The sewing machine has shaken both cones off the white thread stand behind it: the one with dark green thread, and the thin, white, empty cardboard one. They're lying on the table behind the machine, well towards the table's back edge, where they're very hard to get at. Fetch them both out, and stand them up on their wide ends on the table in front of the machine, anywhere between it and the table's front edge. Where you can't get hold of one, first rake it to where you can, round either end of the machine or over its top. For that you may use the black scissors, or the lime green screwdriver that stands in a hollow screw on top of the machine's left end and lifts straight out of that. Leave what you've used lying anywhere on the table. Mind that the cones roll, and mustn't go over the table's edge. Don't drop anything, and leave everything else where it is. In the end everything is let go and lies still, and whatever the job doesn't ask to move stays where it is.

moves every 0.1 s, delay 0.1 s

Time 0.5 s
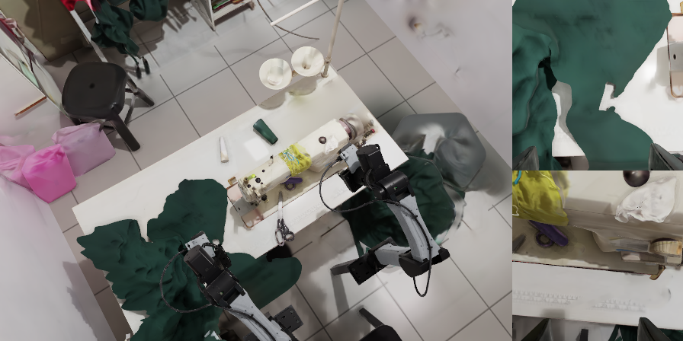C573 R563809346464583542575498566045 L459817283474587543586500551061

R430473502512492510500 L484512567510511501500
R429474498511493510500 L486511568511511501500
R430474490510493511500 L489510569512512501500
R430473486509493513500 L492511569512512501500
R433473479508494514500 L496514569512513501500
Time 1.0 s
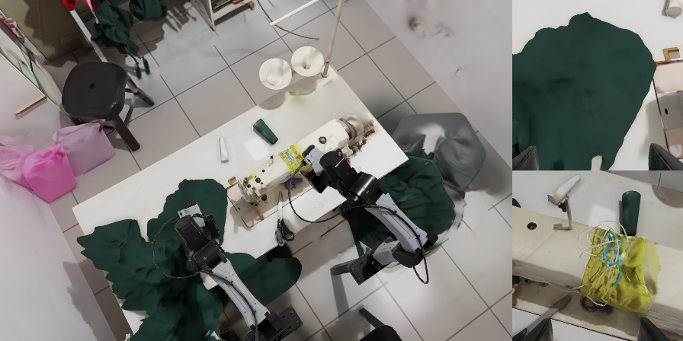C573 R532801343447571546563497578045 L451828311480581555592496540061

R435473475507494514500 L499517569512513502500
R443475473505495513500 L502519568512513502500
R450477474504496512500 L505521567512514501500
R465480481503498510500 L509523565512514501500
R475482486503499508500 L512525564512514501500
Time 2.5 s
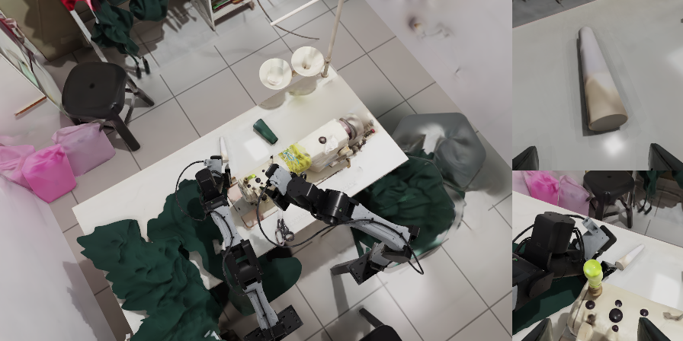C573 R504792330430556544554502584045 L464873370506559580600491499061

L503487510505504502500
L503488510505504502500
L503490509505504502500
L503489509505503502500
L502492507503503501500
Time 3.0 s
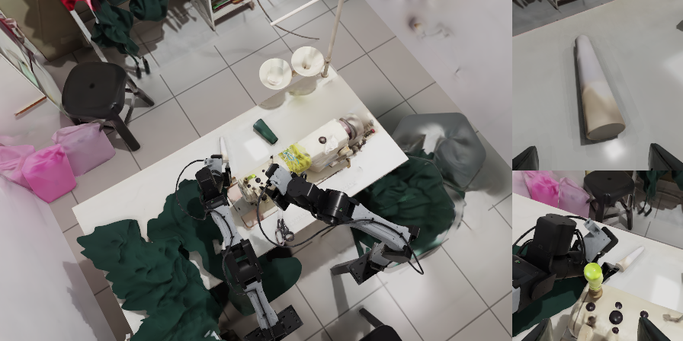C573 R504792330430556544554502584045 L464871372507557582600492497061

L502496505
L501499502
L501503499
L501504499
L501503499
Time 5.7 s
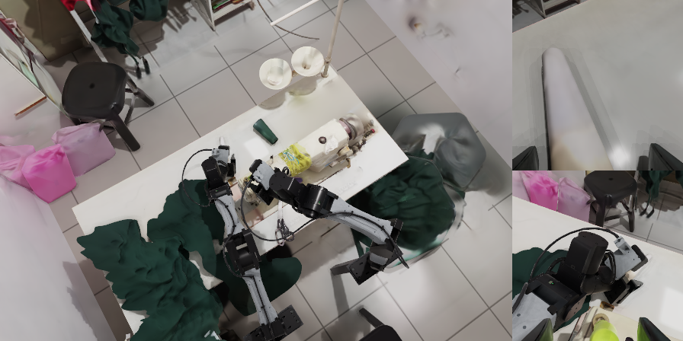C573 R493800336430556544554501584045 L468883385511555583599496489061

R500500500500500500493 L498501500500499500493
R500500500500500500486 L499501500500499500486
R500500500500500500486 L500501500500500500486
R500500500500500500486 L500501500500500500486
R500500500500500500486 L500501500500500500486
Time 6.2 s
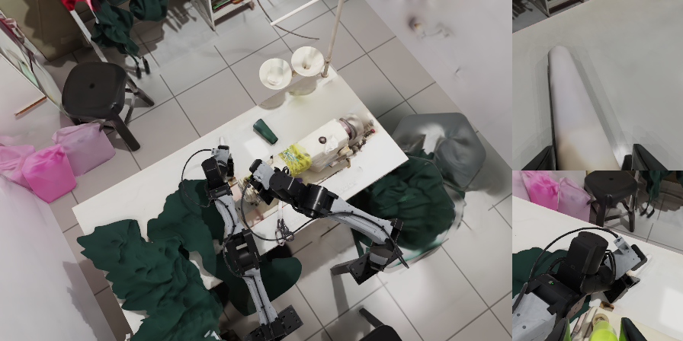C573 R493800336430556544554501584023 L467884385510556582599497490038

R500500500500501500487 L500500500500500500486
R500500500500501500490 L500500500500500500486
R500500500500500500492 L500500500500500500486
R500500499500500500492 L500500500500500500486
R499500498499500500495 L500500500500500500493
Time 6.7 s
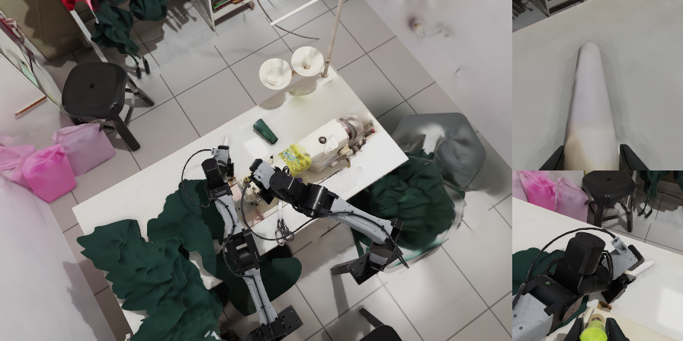C573 R493800336430556545554501584012 L467884385510556582599497490028

R499500498499500500495 L500500500500500500493
R500491498 L500491497500500500493
R500482499 L500483494
R500474499 L499474491
R500472499 L499464488
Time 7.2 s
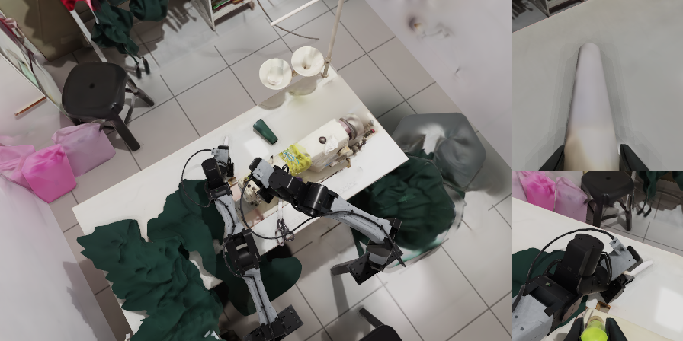C573 R493795337431556545555500584012 L468884385510556582599497491028

R500476499 L499461489
R499481499 L499458492
R499490499 L499462495503501501490
R499497500 L499468495503501501490
R500503500 L499472496503501501490
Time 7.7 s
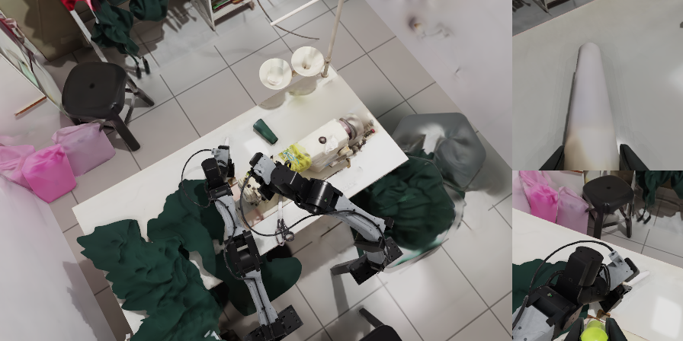C573 R493786337429554545554501584012 L468880383510558581599496491028

R501505499 L499473496503501501490
R501505499 L499473496503501501490
R501505499 L499473496503501501490
R501505500 L498474497503501501490
R500503500 L498479499503501501490
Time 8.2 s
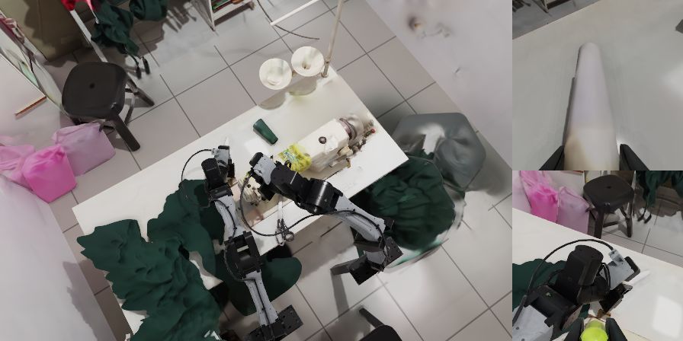C573 R493787336430555545555501584012 L469876383510557581599496490028

R500503500 L498490499
R500503500 L498501498
L499506498
L500505499
L500504500
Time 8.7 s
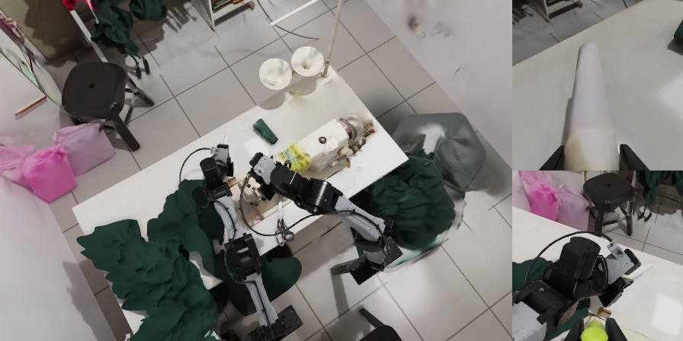C573 R493787336430556545555502584012 L468872382510555583599497490028

L500504500
L500504500
L500503500
R500498500 L500503500
R500497500 L500503500
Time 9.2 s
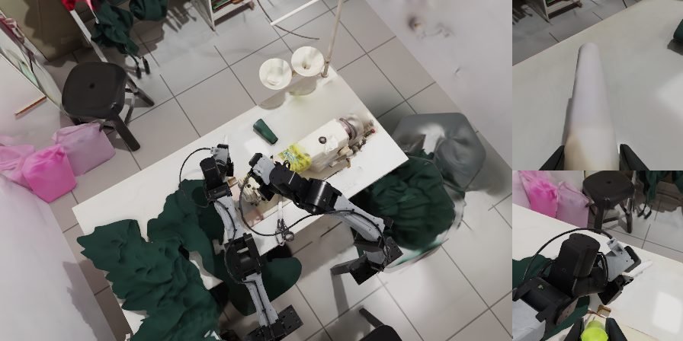C573 R493789336431557544555501584012 L468872382510556583599497490028

R500497500 L500503500
R504492498503500505490 L494500489499496500490
R508488496506500509490 L487497477498493501490
R513488502506501507490 L478488459497487502490
R515482509506502507490 L469471449499482505490
R510487527505504505490 L471463446500481506490
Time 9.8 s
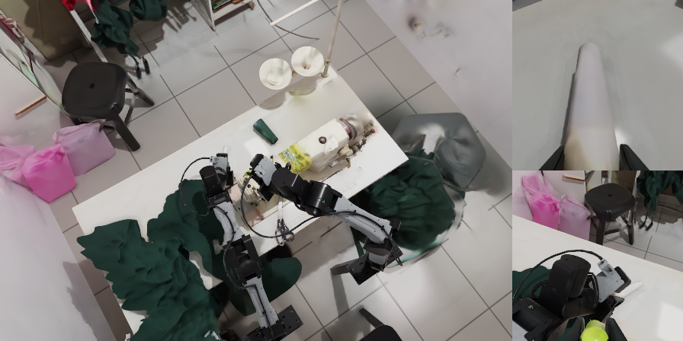C573 R492787337426548547554503584012 L465877369505562578600495497028

R507501543504505501490 L476467447501481506490
R505516557502506498490 L485479458500484505490
R499530563500506495490 L492491468499487503490
R498539563499505493490 L496495474499489503490
R501537561498505494490 L498494473500490503490
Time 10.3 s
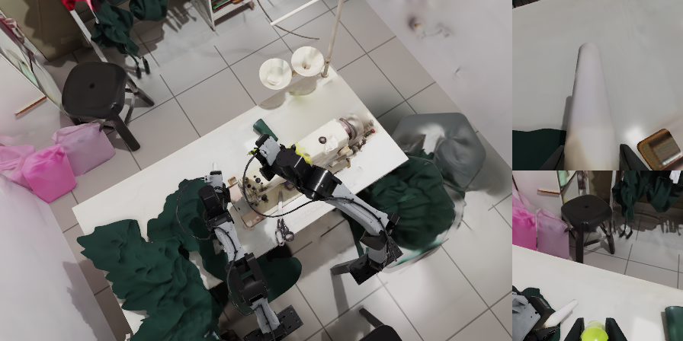C573 R495796360433550555564501577012 L461871351490564576599501512028

R507534557498505495490 L506491463501489504490
R511532556498505496490 L514489454502488504490
R515535554497505496490 L524492446502487504490
R516538553496505496490 L530496443503487504490
R520541551495505495490 L535502442503488503490
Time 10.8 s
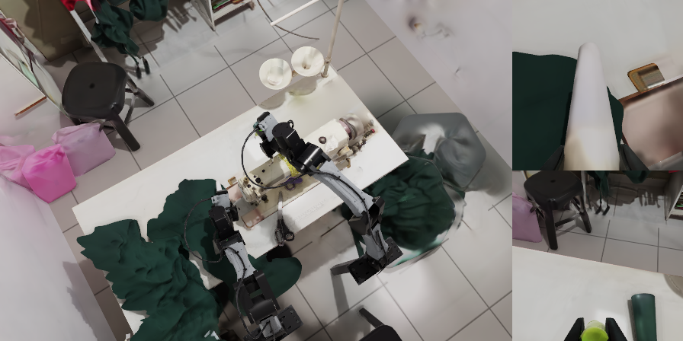C573 R501814384444559558572501569012 L469870330480562576597505522028

R522542548495505495490 L535506441503487502490
R526543545494506494490 L528510442503487502490
R528545543493506494490 L523512445504487502490
R527541537493505495490 L513518459503489501490
R526538532494505495490 L507523472501490500490
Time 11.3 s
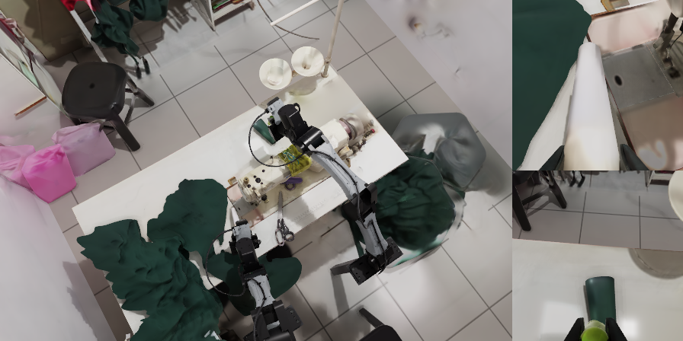C573 R513834402455569557579502561012 L483875306471558576595506531028

R519526523496503497490 L501525486500492500490
R513516516498501498490 L499527493499494500490
R506506508 L499526494498496500490
R502500505 L499521495498496500490
R500499503 L499513497498497500490
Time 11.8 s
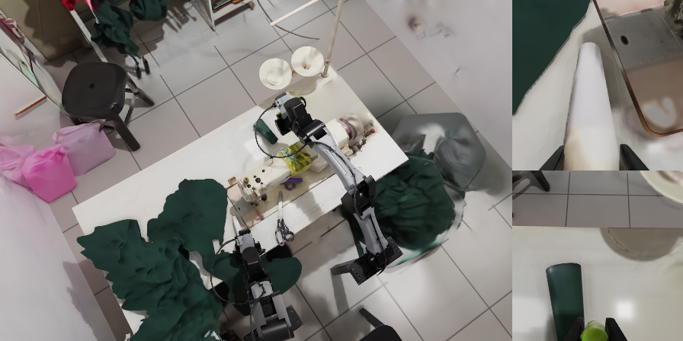C573 R518842408460573555582502557012 L484882303468557576593506535028

R500499503 L499509498498497500490
R500499503 L499505498499497500490
R500500503 L499505498499497500490
R501501502 L499505498499497500520
R501502502 L499505498499497500520
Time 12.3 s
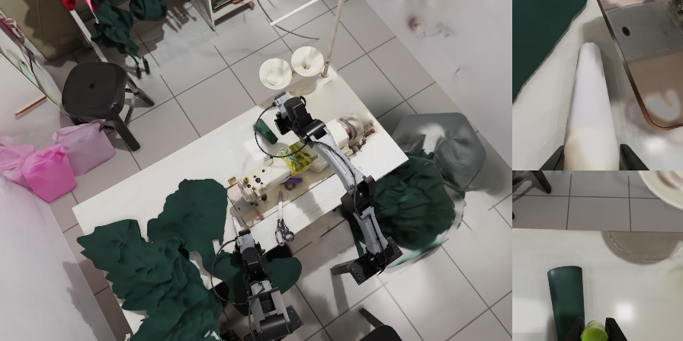C573 R518841408459572556581502558012 L484884303467558575593506536035

R501502501 L499504498499497500513
L498504498
L499503498
L499503498
L499503498
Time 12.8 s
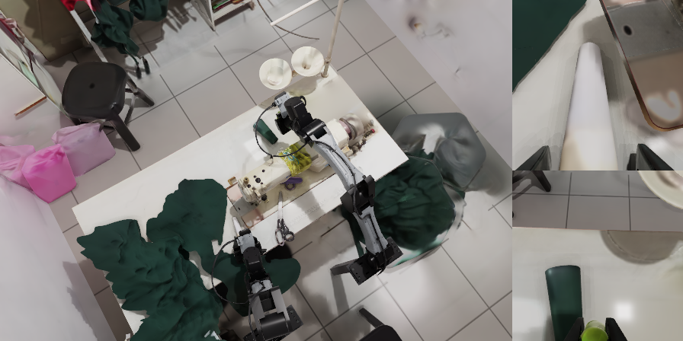C573 R518842408459573555581501558012 L484884303466557575593506537047

L499503498
L499494498495500498500
L500485499491500496500
L500476502489500494495
L497469508490500494495
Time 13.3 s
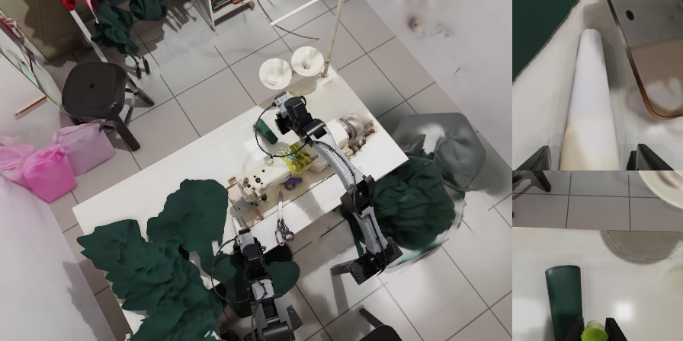C573 R518842408459573555581501558012 L485884299469570564593507537045

L494469516488499492500
L491467523488499490500
L489466529487498487500
L489472530485498485500
L489476529484498484500
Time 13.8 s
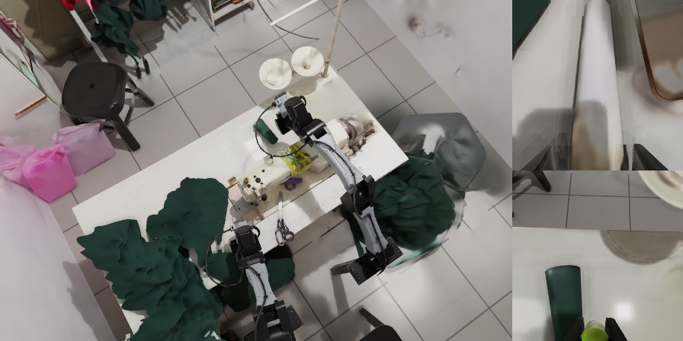C573 R518842408459573555581501558012 L485880299481593532592505538043

L489478529483498484500
L492480528484498483500
L494482528485498483500
L495483527487498484500
L495484525487497484500
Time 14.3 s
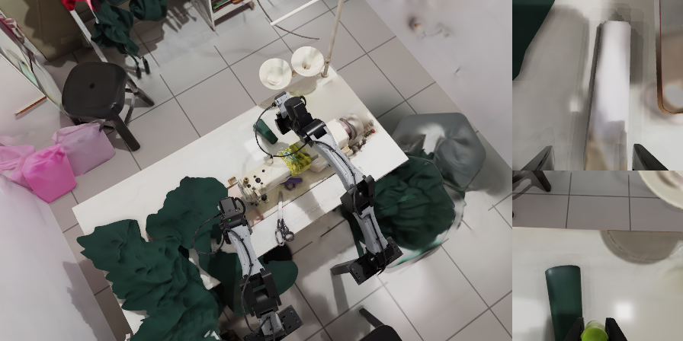C573 R518842408459573555581501558012 L481875302500600494591502541043

L496486523491498486500
L496489521494497489500
L499491517500498492500
L500492514504499495500
L501491510505499496500
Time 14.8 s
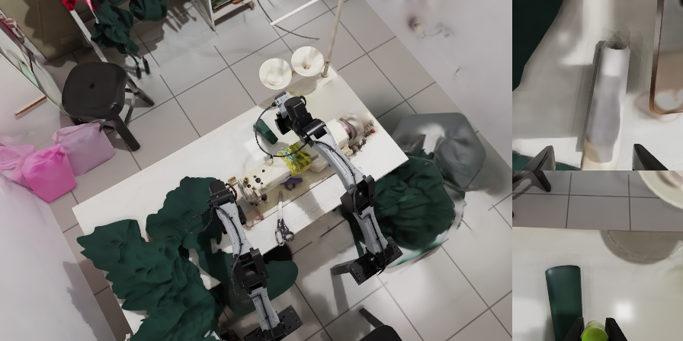C573 R518842408459573555581501558012 L480874306511597478590499543043

L501491509505499496500
L501492508505499496500
L501493507505499496500
L501494506504499497500
L501495504503500498500
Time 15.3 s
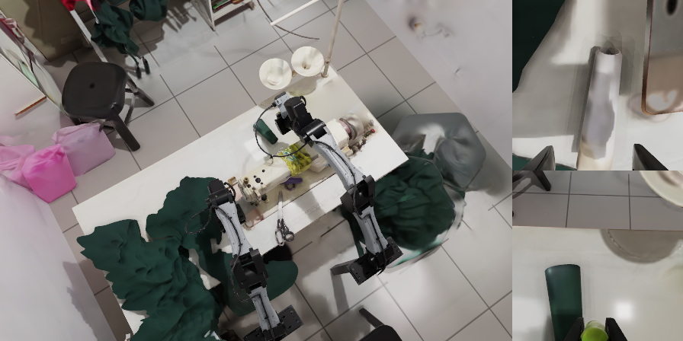C573 R518842408459573555581501558012 L480872307514597481589496545043

L501497503
L501498501
hold
hold
hold
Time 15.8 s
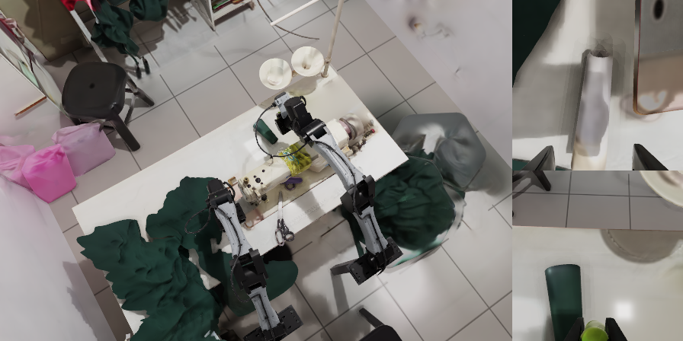C573 R518842408459573555581501558012 L481872308515597482589494544043

R500509501498500499490 L502508498500502501500
R499519503497500498490 L504517495500503501500
R499529504496501497490 L507524491499504500500
R498539505495501496490 L509524489498505500500
R495537503495499496490 L507517492499504501500
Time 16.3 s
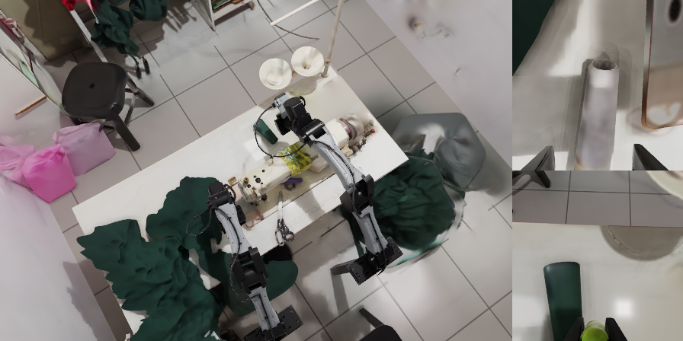C573 R518847409460575553581501558012 L481879306516597481590494542043

R493533500496498497490 L506512494500503501500
R488520495497495498490 L505510495
R484510490499493499490 L505509495
R482507488499490499490 L505505496
R479507484499489499490 L505502496
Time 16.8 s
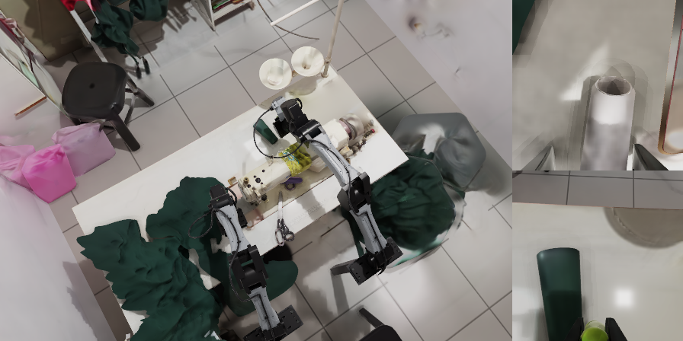C573 R517853408461578550579501561012 L482884305516597480591493541043

R476507482499487499490 L505501496
R476507481499486499490 L505501496
R475507481499485499490 L504501497
R474507481500484500490 L505501497
R472505483501484501490 L504501497499501501493
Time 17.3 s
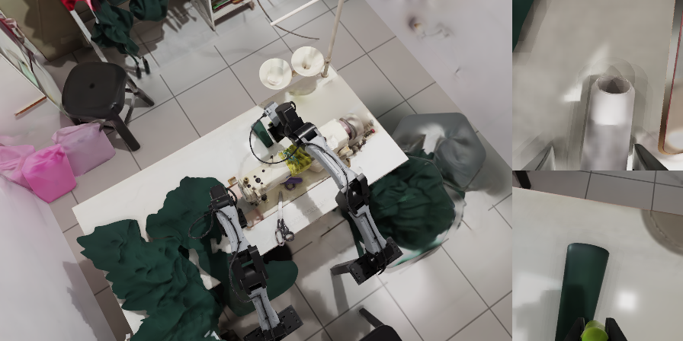C573 R510854401455578543570501572012 L482884305516597481591493541043

R471504484502484502490 L503501497499501501493
R470504486503483504490 L501488499503500502486
R469504487503483505490 L501474500506500503486
R470507488503483505490 L499467502507499504486
R469511488502483506490 L497464505509499504486
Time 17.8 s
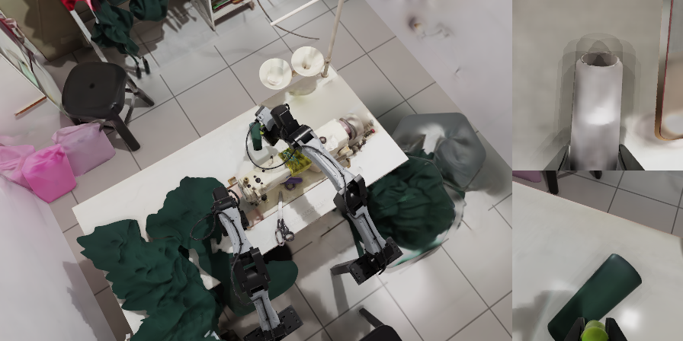C573 R501852398443573538556500583012 L483880304513598483592494540024

R470512491503484507490 L497475504506499503486
R472512493503485507490 L498486502503499502493
R475513496502489506490 L498494501501499501493
R476515498501493506490 L498495500501499501493
R481513498500496504490 L498495500
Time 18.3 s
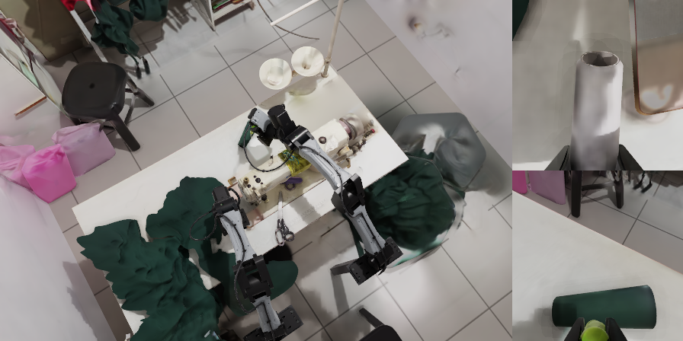C573 R492853399432565534545500590012 L483875305511599488592494539024

R486507496499497502490 L498495500
R490503496 L498494501
R491501497 L498494501
R492502497 L498495501
R492503496 L499497501
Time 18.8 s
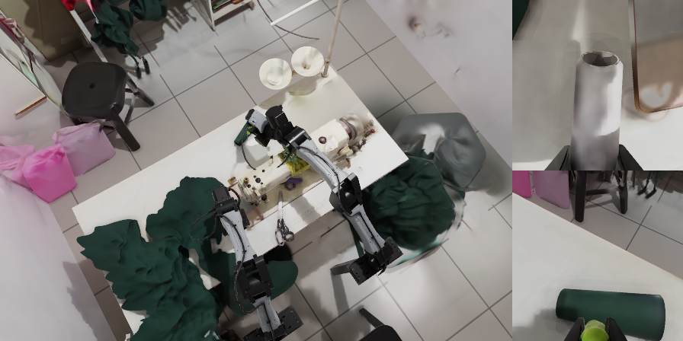C573 R490854399430563533543500590012 L483874305511599489592494539024

R494504496
R496503497
hold
hold
hold
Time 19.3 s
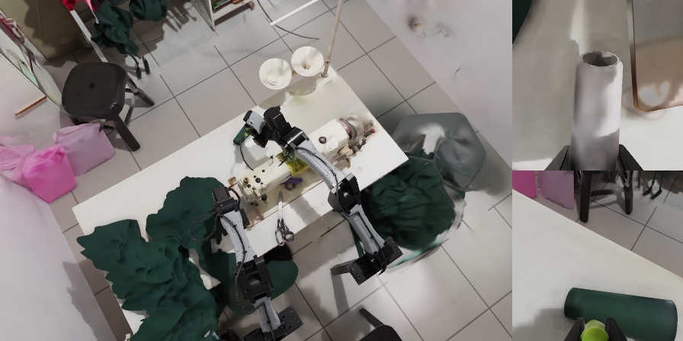C573 R489855397429563532542501591012 L483874305511599489592494540024

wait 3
R511499506494507502490 L501496499508502502490
R521497510487514504490 L502492498517504504490
R533496517482522505490 L505486493525507506490
R544495525480528505490 L508483490528510506490
R551493533485532503490 L513487489531514504490
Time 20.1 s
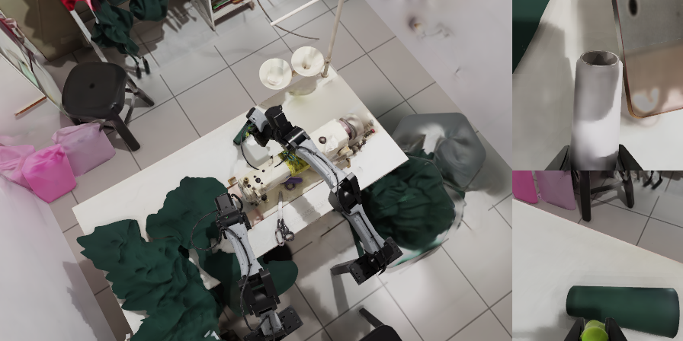C573 R492855399431565532554517583012 L483870306501599517594493534024

R553492537491533500490 L517492489533518502490
R549491542498533500490 L525498492534523499490
R545490545502533500490 L533502496534528496490
R530489542506526503490 L541506500533533493490
R514489538509519506490 L546509501532535491490
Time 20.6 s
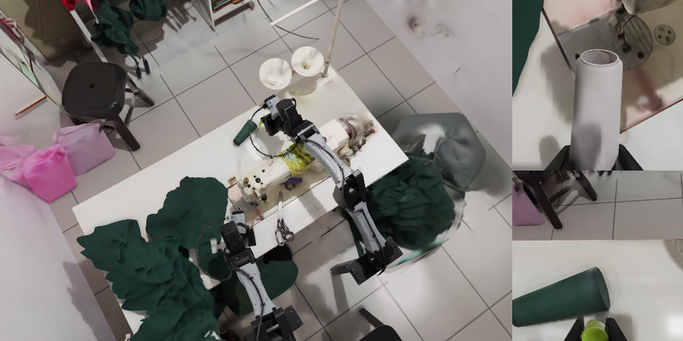C573 R505855414443565550578525557012 L489865309506575565599487505024

R500494526509511506490 L548508501531536491490
R493503515506505504490 L548506499530535491490
R497506509503503501490 L545509497526533491490
R501503507502503500490 L542515493521530490490
R496496500503500500490 L538515492518527491490
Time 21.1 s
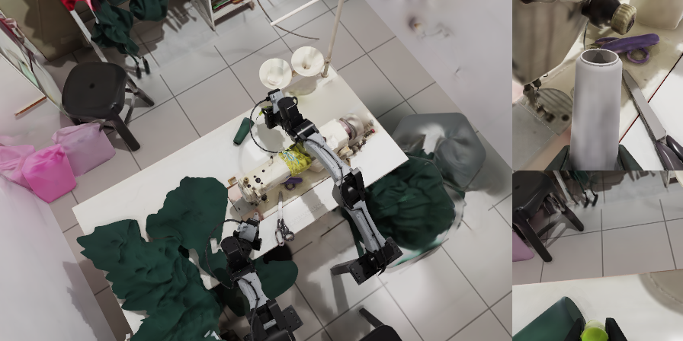C573 R504855420443558558580526554012 L502863315537538585592493462024

R490493494503498500490 L535514491516525491490
R484494489503495500490 L530514489511521491490
R481494486503493500490 L526515488506518491490
R480494485503492500490 L520514488501513492490
R480495484503492500490 L514514489497508493490
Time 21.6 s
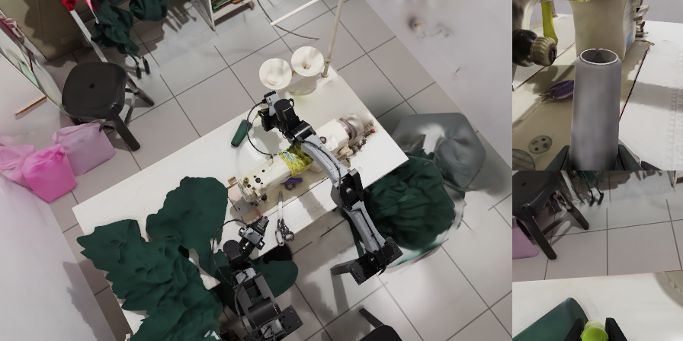C573 R499855416440558555578526557012 L510863316556517581582501443024

R480495483503491500490 L510513490496505495490
R480495482503491500490 L508513491496504496490
R480495481503489500490 L507513492496504497490
R481496481503488500490 L507513493496503497490
R483496482503487501490 L506511494497503498490
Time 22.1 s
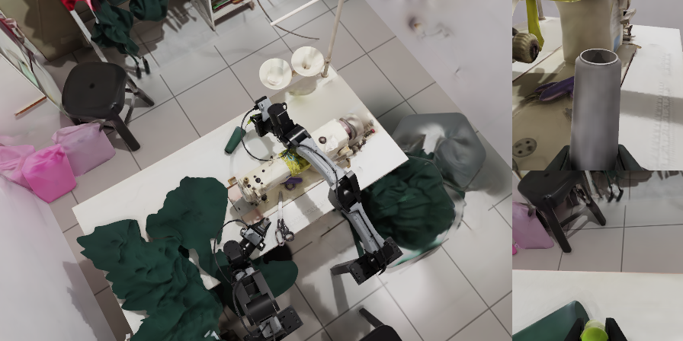C573 R491854409434557549571526566012 L511864314560516579580498440024

R485496483503487501490 L504507496
R487498482503486501490 L502502498
R488499481503485500490
R491500485502488499490
R494499489502492499490
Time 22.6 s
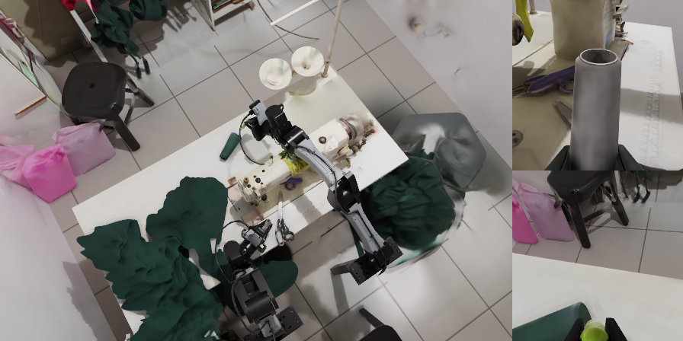C573 R487854404426555539560526576012 L512865313561517577579495439024

R497499493502495500490
R498498496502497500490
R499498497
R499499497
R499499497
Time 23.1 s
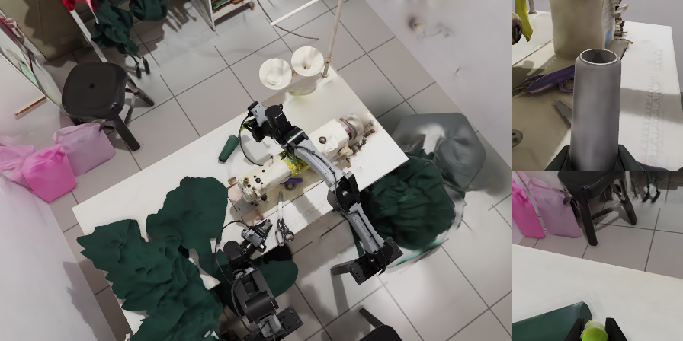C573 R486853403425555537557525578012 L512866313561517577579496438024

R500499497
R500498498
R500495499
R500491500
R500491500
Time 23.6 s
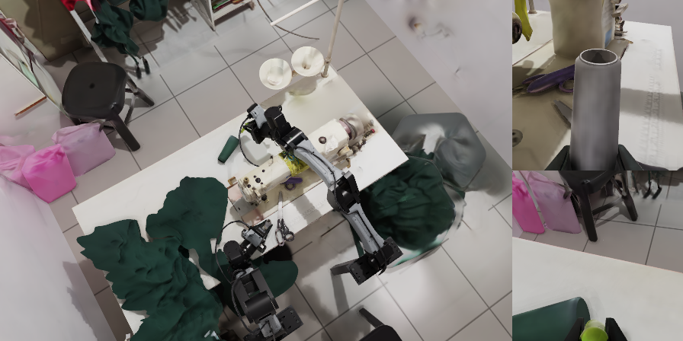C573 R486856402425556536557525579012 L512866313561517577579496438024

R500491500
R500491500
R500491500
R500491500 L500508500
R500492500 L500516500
R500495501 L500519499
L501517499
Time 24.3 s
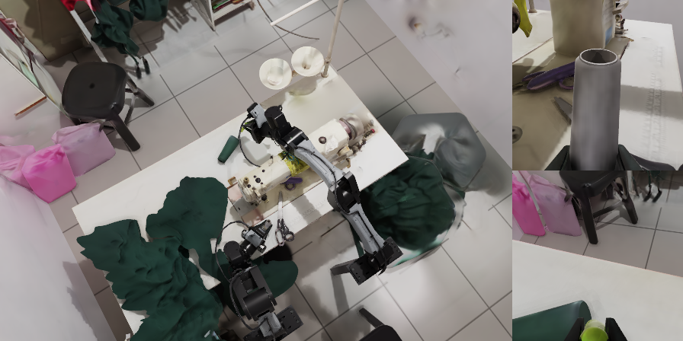C573 R486854402425555536556524579012 L513869313561517577579495438024

L500511500
L500510500
L500507501
L500504501
L499502501
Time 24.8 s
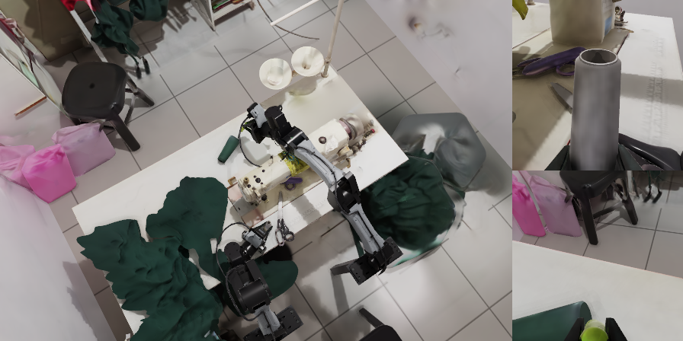C573 R486854402425555536556524579012 L513872313561517577579495438024

L499502501
L499502501500499500540
R501503501 L499502501500499499540
R501504501 L499501501500499499525
R501504500
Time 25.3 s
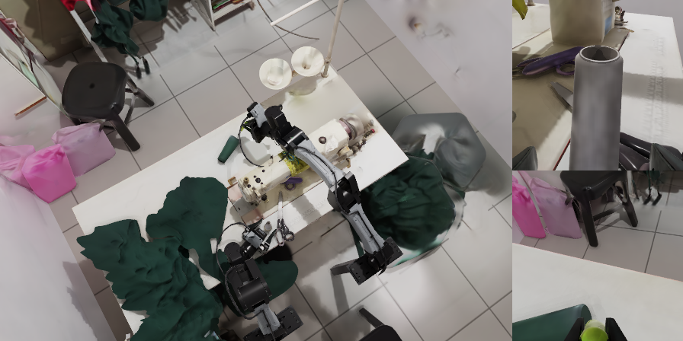C573 R485852402425554537556524579012 L513873313561516577579496438064

R501504500
R501504500
R501504500
R501504500
R501504500
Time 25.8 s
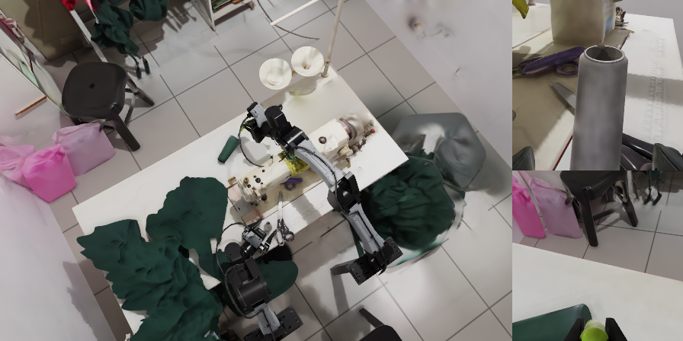C573 R485853402425554537556524579012 L513873313561516577579495439065

R501504500
R501504500 L495489494500498501500
R501504500 L490478488500495501500
R501504500 L484464484502492502500
R501503500 L477455485504490504500
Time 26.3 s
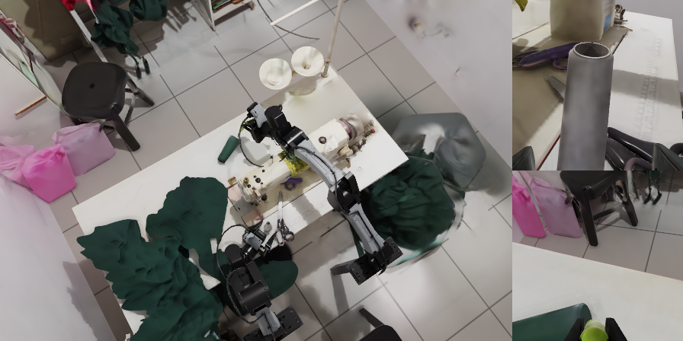C573 R486853402425555537556524579012 L512869309559518579581491442065

L469471494502488504500
L463487503500487506500
L449505515496484508500
L436507526495482512500
L426503538496484516500
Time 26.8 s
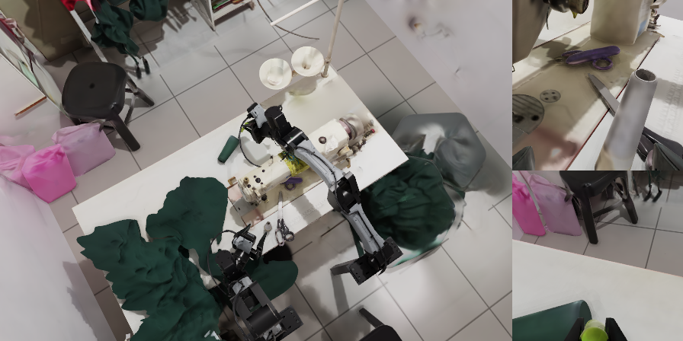C573 R486854402425555536556525579012 L497867310543526587590489458065

L425506542494487517500
L433501548495492518500
L441496552496497518500
L456493545498500516500
L468492537500501514500
